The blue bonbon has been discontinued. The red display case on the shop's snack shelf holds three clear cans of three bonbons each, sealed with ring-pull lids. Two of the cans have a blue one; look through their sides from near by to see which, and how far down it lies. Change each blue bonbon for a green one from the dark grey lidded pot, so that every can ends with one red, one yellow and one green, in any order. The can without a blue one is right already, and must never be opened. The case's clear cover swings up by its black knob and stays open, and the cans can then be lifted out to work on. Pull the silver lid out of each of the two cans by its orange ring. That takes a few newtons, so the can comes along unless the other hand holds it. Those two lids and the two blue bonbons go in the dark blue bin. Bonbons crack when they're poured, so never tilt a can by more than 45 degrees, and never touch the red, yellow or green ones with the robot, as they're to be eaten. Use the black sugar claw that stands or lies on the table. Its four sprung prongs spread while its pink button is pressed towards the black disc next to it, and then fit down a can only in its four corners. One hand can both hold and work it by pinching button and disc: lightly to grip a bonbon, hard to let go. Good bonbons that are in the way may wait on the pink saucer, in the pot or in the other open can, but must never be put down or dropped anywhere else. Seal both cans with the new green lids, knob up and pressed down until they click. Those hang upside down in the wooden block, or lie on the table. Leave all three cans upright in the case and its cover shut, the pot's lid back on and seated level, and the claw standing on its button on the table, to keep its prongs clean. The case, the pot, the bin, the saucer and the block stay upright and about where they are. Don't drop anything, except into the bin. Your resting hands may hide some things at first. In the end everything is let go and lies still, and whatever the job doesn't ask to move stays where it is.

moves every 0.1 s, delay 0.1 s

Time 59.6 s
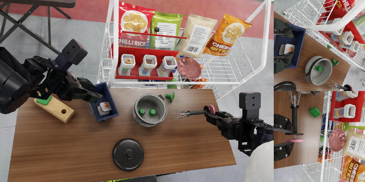C559 R614654317504578563598484513023e681588232 L506658327566571525553480418036e431574241

R485478524507488494490 L484499509509508496500
R487479522506490495490 L483501508507506498500
R486480521506490494490 L483502506507506498500
R484478524507488493490 L485498509510508496500
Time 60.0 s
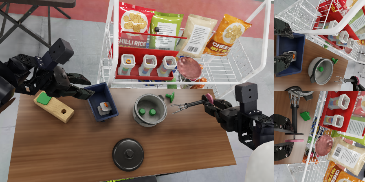C559 R608645326500572569592474528023e680588242 L500657331572564526542489410036e431576240

R487480521507491495490 L485502507507506498500
R487480521507491495490 L486502507507506498500
R483479522508488494490 L485497510510509496500
R487482519506491496490 L485500508507506497500
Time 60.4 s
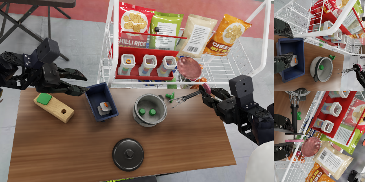C559 R603639333496567574586464537023e677590248 L496656333577558525533497406036e433579241

R487482518506491495490 L488501507505505498500
R483480522508488492490 L489498508507506497500
R487483517507492495490 L491499508505503499500
R486484516507492495490 L496501503
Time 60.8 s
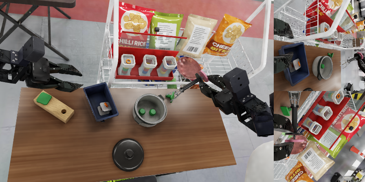C559 R597631342489559580575452546023e673591256 L491655336582552523523506403036e437584245

R482483518509488493490
R478478521511486492490 L499499501
R479479520511486491490 L499499502
R479481519511487491490 L499499502
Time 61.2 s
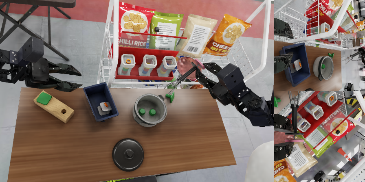C559 R590625350481550584561439550023e671590261 L490656337582552522522507403036e437584246

R479482518512487491490 L498499501
R478484516512487491490 L498499501
R479486514512487491490 L498499501
R478488513512488492490 L498499501
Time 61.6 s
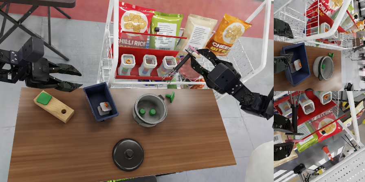C559 R583618357472540587545425548023e671586265 L491656337582552522522507403036e437584246

R481490514512489492490 L498499501
R480492512513489491490 L499499501
R481493512514489491490
R480496510513489492490
